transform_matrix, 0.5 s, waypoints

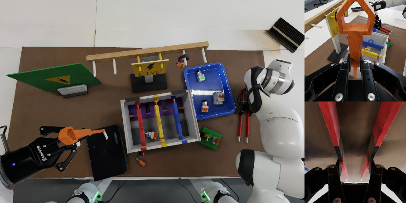R 501 -575 14, -67 9 -74, -14 -99 0, 49. L 417 219 433, 43 -74 -52, -86 -51 1, 20. Camera 454 18 866, 15 -2 -99, 0 -100 2
right matrix: 0.728 -0.142 -0.671 0.501 -0.107 -0.990 0.094 -0.575 -0.677 0.003 -0.736 0.014; gripper: 0.049
left matrix: 0.279 -0.857 0.433 0.417 -0.441 -0.515 -0.735 0.219 0.853 0.014 -0.522 0.433; gripper: 0.020

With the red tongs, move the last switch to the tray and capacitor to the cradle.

right matrix: 0.733 -0.131 -0.667 0.499 -0.094 -0.991 0.092 -0.573 -0.673 -0.005 -0.739 0.051; gripper: 0.050
left matrix: 0.280 -0.857 0.432 0.417 -0.441 -0.515 -0.735 0.219 0.853 0.015 -0.522 0.433; gripper: 0.000
